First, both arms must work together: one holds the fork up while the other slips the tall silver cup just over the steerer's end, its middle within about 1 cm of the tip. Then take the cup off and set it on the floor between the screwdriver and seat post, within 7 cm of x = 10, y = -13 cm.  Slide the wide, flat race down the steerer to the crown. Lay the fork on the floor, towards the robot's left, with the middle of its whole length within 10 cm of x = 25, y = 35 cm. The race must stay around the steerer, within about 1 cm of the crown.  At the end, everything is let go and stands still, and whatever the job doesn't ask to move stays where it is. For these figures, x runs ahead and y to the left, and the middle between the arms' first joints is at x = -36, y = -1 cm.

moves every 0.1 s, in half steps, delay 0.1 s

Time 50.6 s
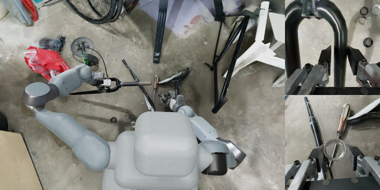C572 R539859372457567561590532528041e618771260 L446829370536593498502497400027e393696311

R526552499503480467490
R526550499505482470490
R523548500505484470490e489504519
R513532498502490482490
R504524501502494490490
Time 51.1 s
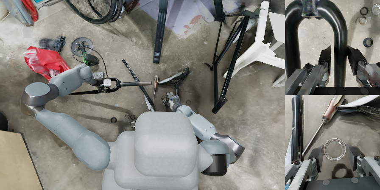C572 R544870372466575557590508542041e617771266 L446829370536593498502497400027e393696311

R508528503502494490490
R506528500502494490490
R504522499500496494490
R500518500
R499514504
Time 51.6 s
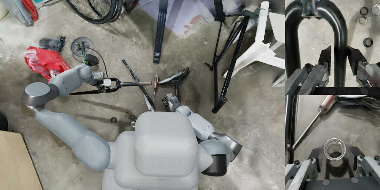C572 R546877372469577556589502546041e615772268 L446829370536593498502497400027e393696311

R499514502501500498490
R499508502
R497510501
R499512502
R500510500
